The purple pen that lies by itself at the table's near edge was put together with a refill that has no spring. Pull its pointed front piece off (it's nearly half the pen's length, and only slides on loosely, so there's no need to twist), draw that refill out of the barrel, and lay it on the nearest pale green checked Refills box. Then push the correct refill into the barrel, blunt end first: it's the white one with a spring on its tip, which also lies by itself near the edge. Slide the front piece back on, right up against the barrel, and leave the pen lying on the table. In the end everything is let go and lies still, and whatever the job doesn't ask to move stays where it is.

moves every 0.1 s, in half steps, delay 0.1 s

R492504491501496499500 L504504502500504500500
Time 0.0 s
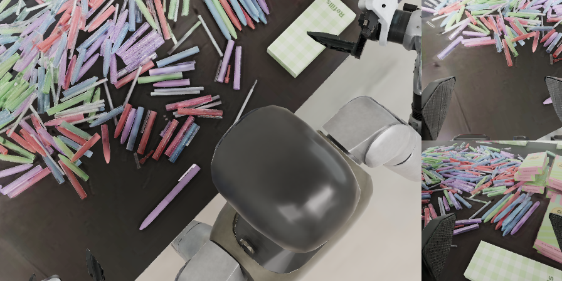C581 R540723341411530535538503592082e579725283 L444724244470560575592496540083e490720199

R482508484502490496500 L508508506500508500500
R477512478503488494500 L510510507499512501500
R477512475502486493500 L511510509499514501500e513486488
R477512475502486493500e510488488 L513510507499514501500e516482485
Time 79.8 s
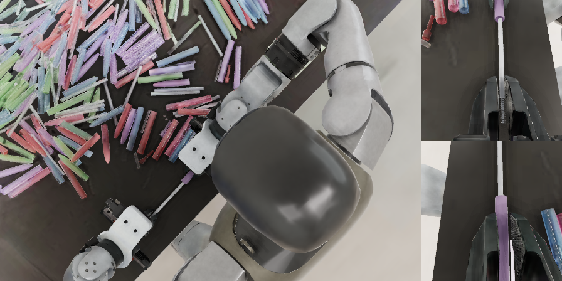C581 R488763280451571449427498568010e540709330 L476762262552566554572499431005e468706203

L505500506
L505500509
L505500509
L508500509
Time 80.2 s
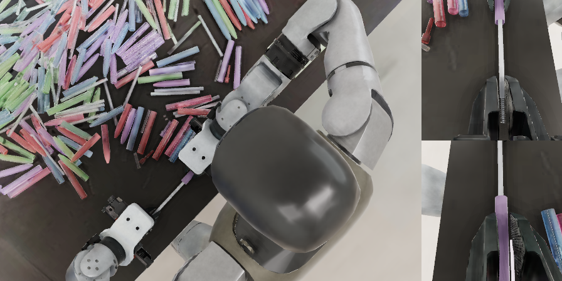C581 R488763280451571449427498568010e540709330 L477763263552566554572499431005e468707203

L507500507
L507500507
L508500509
L508500509
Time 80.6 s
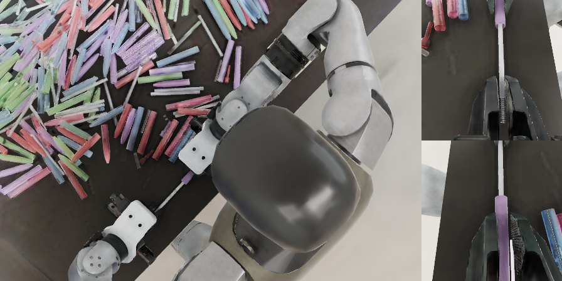C581 R488763280451571449427498568010e540709330 L478763264552566554572499431005e468707203

L508500509
L508500509
L508500509
L508500509
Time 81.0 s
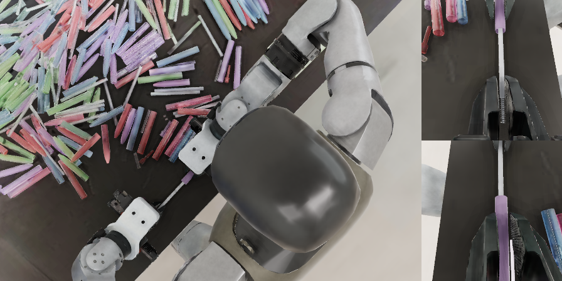C581 R488763280451571449427498568010e540709330 L479763265552566554572499431005e468708204

L508500509
L508498509
L508498509
L510498507
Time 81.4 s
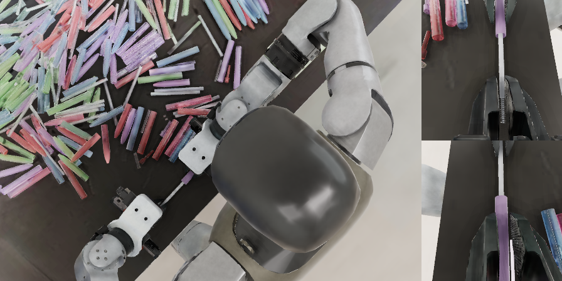C581 R488763280451571449427498568010e540709330 L480763266552566554572499431005e467708204

L508500509
L508500509
L508500509
L507500507
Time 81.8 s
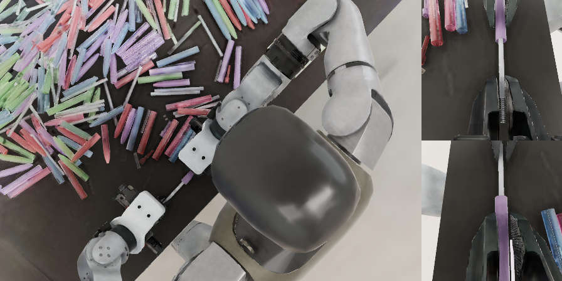C581 R488763280451571449427498568010e540709330 L481763268552566554573499431005e467709204

L508498509
L508498509
L511498509
L510500507
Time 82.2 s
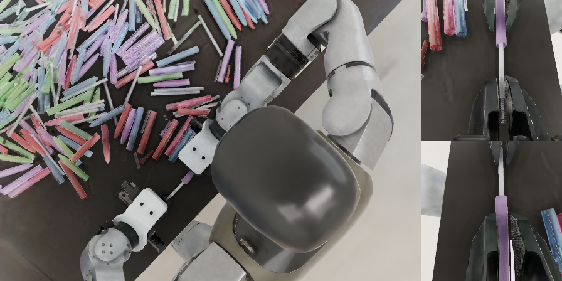C581 R488763280451571449427498568010e540709330 L482763269552566554573499431005e467709205

L508500509
L508498509
L508498509
L511498509
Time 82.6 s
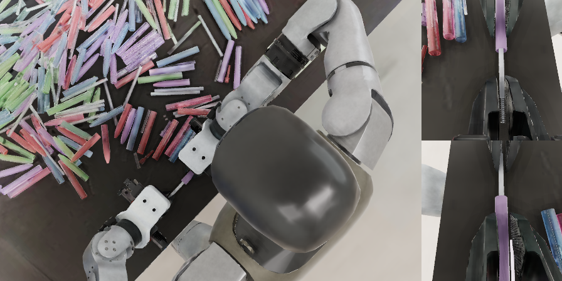C581 R488763280451571449427498568010e540709330 L483763270552566554573499431005e467710205

L510500510
L508500509
L508500509
L510498507
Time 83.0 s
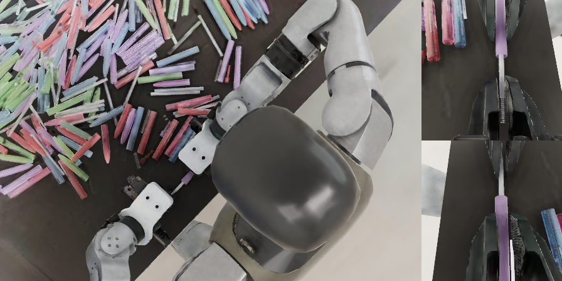C581 R488763280451571449427498568010e540709330 L484763271552566554573499431005e467711206

L510498507
L508498509
L508498509
L508498509
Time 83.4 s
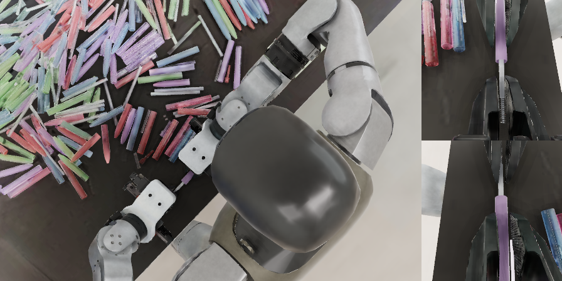C581 R488763280451571449427498568010e540709330 L485763272552566554573499431005e467712206

L510498507
L510498507
L508498506
L505498506
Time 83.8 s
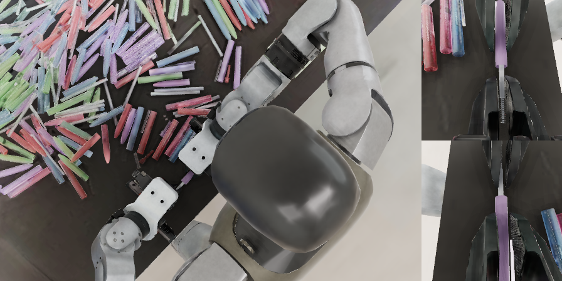C581 R488763280451571449427498568010e540709330 L486763273552567554573499431005e467712206

L504498504
L503498503
L504498502
L504498502
L504498502
L504498502
L504498502
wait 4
L503500500501500499522
L501500501501500499522
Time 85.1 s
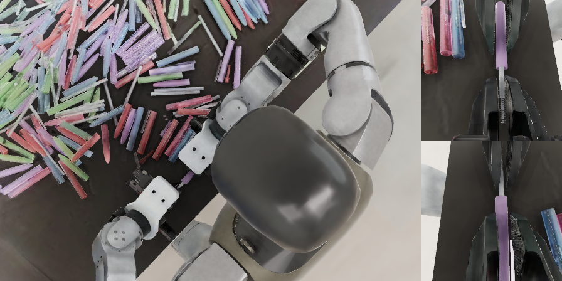C581 R488763280451571449427498568010e540709330 L487763273552566554572499431012e467713207

L500500500500500500513
L496502498
L496502498
L496502498
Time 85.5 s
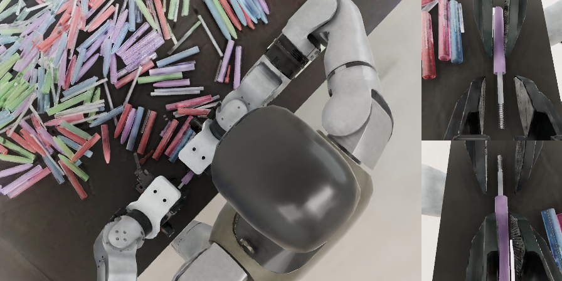C581 R488763280451571449427498568010e540709330 L487762274553565554572499431025e468712206

L496502498
L488500490
L479496481
L472492477
L471488478
L476490484
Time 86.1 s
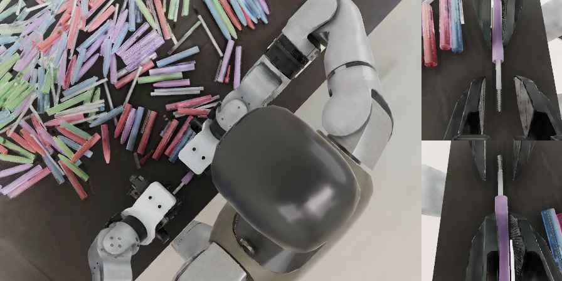C581 R488763280451571449427498568010e540709330 L484761270553566554572499431025e467710205

L474492484
L474494481
L476496484
L476498484
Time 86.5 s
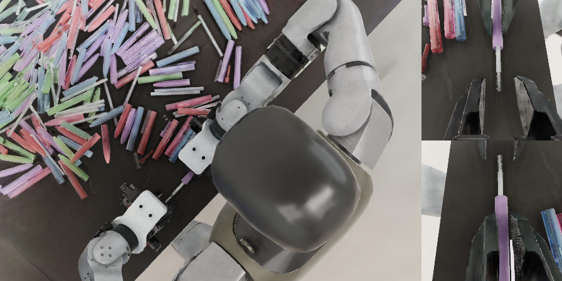C581 R488763280451571449427498568010e540709330 L481760267553566554572499431025e467707204

L474498481
L468500475
L467498476
L467498476
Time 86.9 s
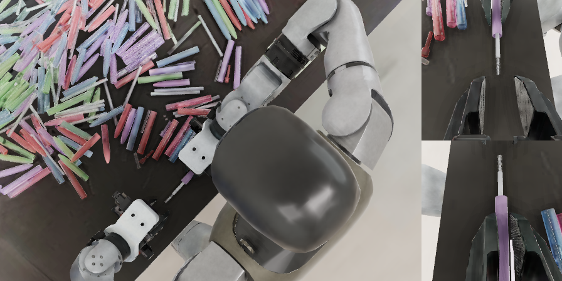C581 R488763280451571449427498568010e540709330 L478760264553565554572499431025e468706203

L468498475
L468498475
L468498475
L465498475
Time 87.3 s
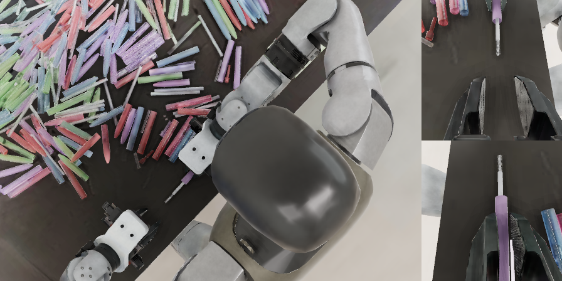C581 R488763280451571449427498568010e540709330 L474760259553565554572499431025e468705202

L465500475e506504497
L465500472e506506497
L467498474
L468498475
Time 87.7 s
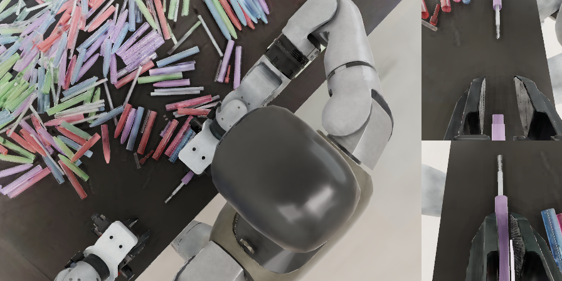C581 R488763280451571449427498568010e540709330 L470761255553565554572499430025e469705202

L474498484
L475500485
L475498485
L475498485
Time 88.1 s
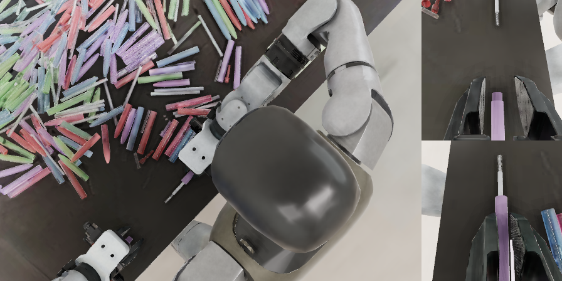C581 R488763280451571449427498568010e540709330 L467761252553565554572498430025e469706202

L475496485
L476496487
L478496488
L479498489
